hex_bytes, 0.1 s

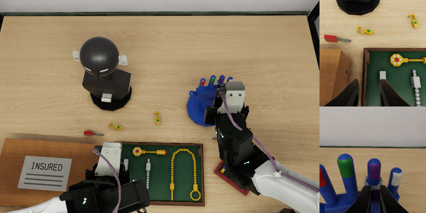R 170 695 354, 0 20 98, 100 -3 0, 11. L -115 760 171, 1 71 71, 100 1 -2, 25. Camera 871, 1 92 40, 100 -1 0

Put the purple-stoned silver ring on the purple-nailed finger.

800800800800800800FFF800800800800800800BBF
